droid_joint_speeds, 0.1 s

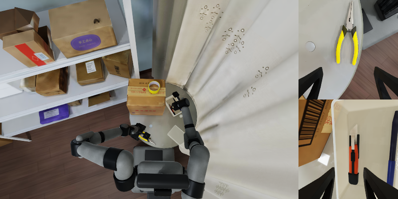R joints -8 10 -10 -89 -35 72 -69, 481 -156 79, 8 40 -91, 45 -83 -32, 40. L joints -46 61 -89 -115 -15 13 -41, 246 113 118, -12 -30 -95, -87 48 -4, 73. Camera 75 49 1333, 35 0 -94, 1 -100 0

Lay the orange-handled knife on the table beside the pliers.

[0.03, -0.18, 0.10, 0.23, -0.03, -0.23, 0.18, 0.68, 0.03, 0.51, 0.24, 0.07, 0.65, -0.88, -0.02, 0.18]
